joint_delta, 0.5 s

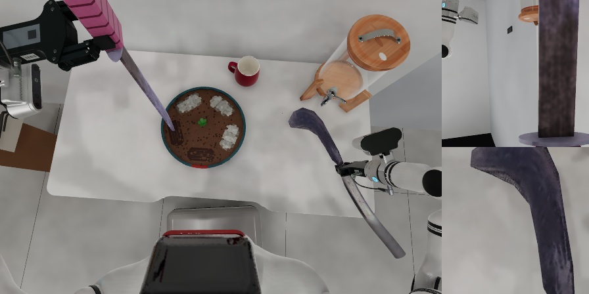R joints -2 86 -78 -100 55 93 -18, 266 -400 119, 19 6 -98, 30 -95 0, 24. L joints -36 -74 70 61 -141 -89 -114, 386 144 583, 19 -98 10, 98 19 2, 41. Camera 174 -15 859, 20 0 -98, 2 -100 1

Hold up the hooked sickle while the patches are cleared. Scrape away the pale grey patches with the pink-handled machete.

R500500500500500500500476 L500500500500500500500459
